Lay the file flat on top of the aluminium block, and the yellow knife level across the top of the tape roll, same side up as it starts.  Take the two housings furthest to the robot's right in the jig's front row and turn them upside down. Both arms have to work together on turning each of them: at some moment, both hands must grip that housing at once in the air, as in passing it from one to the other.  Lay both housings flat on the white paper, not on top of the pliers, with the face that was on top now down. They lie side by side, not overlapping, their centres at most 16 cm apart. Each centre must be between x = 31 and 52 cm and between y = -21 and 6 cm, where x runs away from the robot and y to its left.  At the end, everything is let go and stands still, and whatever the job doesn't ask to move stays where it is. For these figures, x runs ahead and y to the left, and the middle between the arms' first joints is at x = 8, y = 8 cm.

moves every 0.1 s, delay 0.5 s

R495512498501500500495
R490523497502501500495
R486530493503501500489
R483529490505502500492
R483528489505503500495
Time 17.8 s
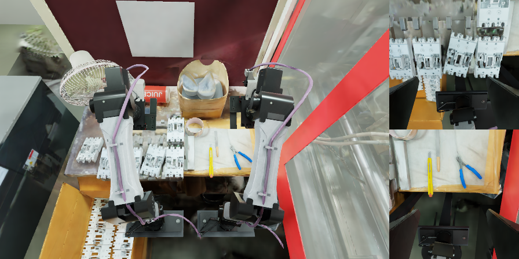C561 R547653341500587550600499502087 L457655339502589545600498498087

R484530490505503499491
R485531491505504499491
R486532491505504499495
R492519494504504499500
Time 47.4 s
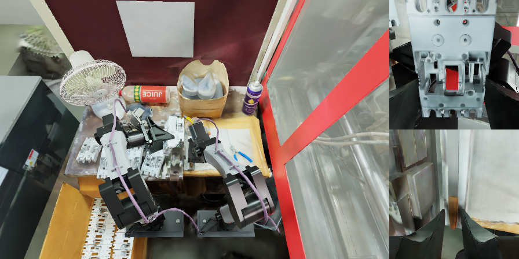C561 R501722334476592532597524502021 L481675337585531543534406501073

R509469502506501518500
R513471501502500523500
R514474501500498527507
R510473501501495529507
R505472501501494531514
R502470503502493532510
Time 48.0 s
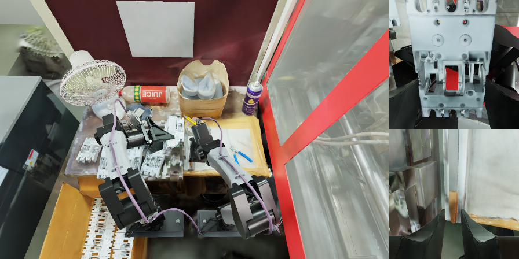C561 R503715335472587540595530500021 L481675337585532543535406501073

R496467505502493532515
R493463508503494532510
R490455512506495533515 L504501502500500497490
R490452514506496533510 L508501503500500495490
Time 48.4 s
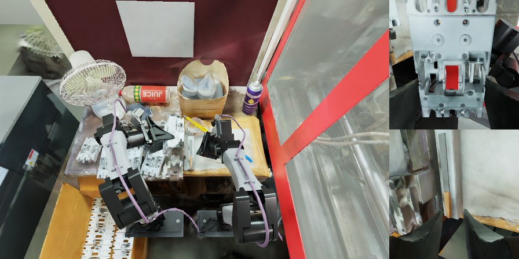C561 R512709339454578543585553494031 L481675337585532543534406501073

R489451514505497533515 L515500505500500490490
R488449514504498533510 L521496505500501485490
R488449512502498534514 L528492503498501481490
R488453506498498533509 L530487501497501479490
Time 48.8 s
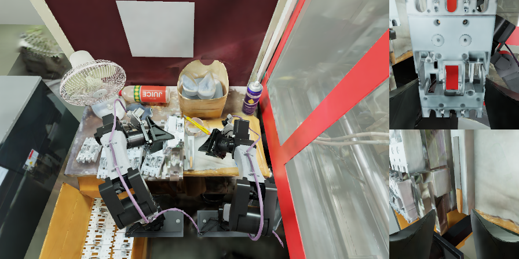C561 R513703341432560543563577493052 L481676337585531543534406501073

R490467496492497527506 L526481495491502480490
R491477490487497525514 L523482490483503479490
R493480493489497521514 L518486493485502483490
R494482493489497520508 L516488494487502486490
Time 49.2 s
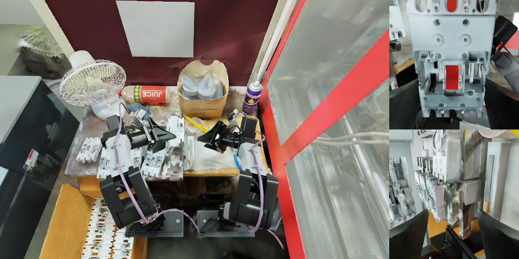C561 R511693349421537548544590502068 L484681342586523546529404494073

R495486493487497517500 L514489494486502488490
R495490492486497515500 L511491496488502490490
R496491493488497513500 L510494498491501492490
R497491494490497512500 L510497500492501492490
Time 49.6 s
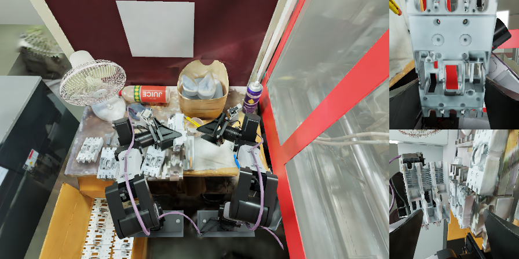C561 R509684352415517550524597507086 L490680343588509546516402490073

R497492495489497512500 L510499501492501492490
R497495495489497510500 L508499502490500493490
R497498494489497508500 L506499502490499495490
R497500494491496505500 L504497503495499497490
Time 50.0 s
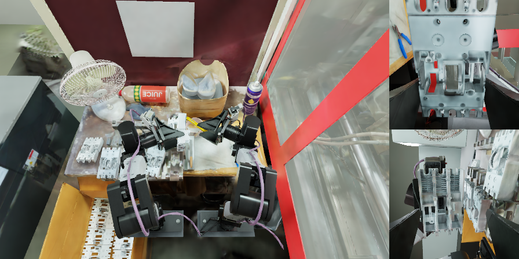C561 R509679353414507550511599506086 L493677342590504544507400494073

R497500494494496503500 L503497503
R497500494497497501500 L503498503
R497500494498497501500 L503499503
R497500495 L502499503
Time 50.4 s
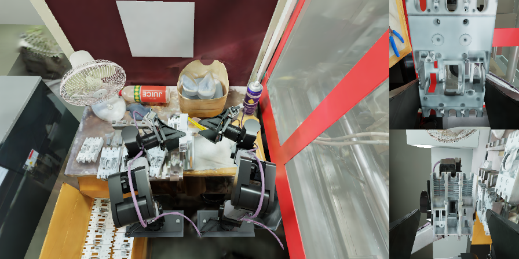C561 R509677353413501550502600502086 L495678341591501542501400500073

R498500496 L501499503
R499499498 L500499503
L500499502
hold
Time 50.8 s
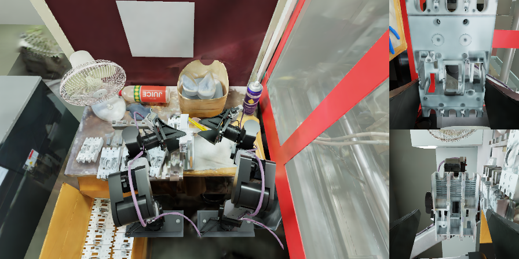C561 R508677353413501549500600497086 L495678341591501542500400503073

hold
hold
hold
R491499500
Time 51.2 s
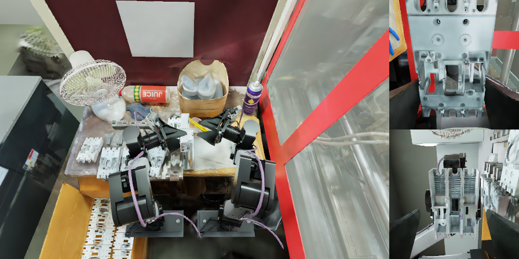C561 R508677352412501547499600496086 L496677342590501543500400502073

R482499501500499499500
R484498501
R486497504501502498500
R488496506504504498500
R487495506505504498500
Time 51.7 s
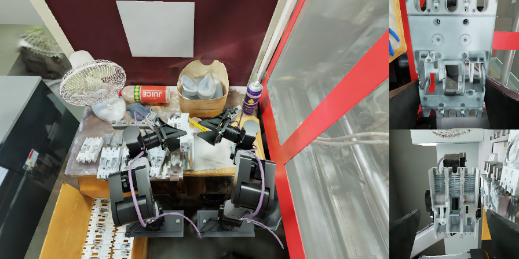C561 R507677352411501546499600496086 L496677342590501543500400502073

R492496506504504498500
R494496506504504499500
R495496505504504499500
R493497504503504499500
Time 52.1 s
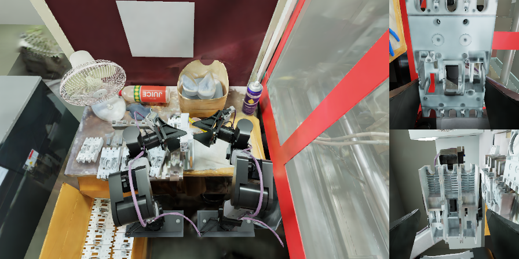C561 R500678350409503542500600492086 L496677342590501543500400502073

R493498504502504499500
R493498504502504499500
R496497504503503499500
R498497504502503499500
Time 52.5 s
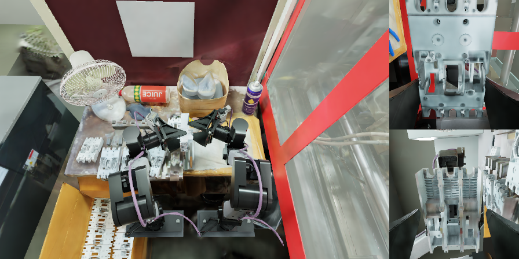C561 R497678351410503543500600494086 L496677342590501543500400502073

R500497504502503499500
R501497504503503499500
R501497504503503499500
R501497503503503499500
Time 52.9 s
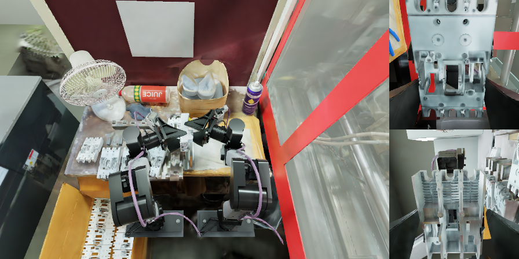C561 R494678351410503543500600493086 L496677342590501543500400502073

R501497503502502499500
R501498502502501500460
R501500501501501500460
R500500501500500500460
